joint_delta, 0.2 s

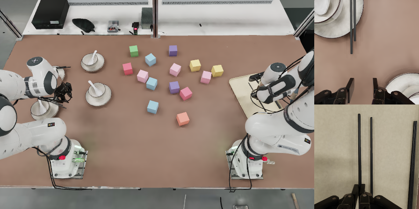R joints -28 4 0 -159 -47 167 4, 354 -693 53, 3 -20 -98, 24 -95 20, 5. L joints 14 -27 -13 -172 -10 146 -57, 301 548 128, -1 -1 -100, 92 -38 -1, 34. Camera -242 -7 1119, 45 0 -89, 0 -100 0

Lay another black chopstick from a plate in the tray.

R507553482532434529552495 L533501519496533502536496
